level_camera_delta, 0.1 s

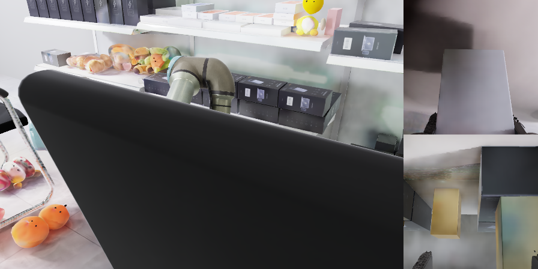R 80 703 1291, 55 37 75, -81 1 58, 84. L -596 916 1512, 0 61 79, -100 0 0, 58. Camera 1012, 0 45 89, 100 0 0

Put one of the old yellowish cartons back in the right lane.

R448486510503497500501 L499476500500500500501
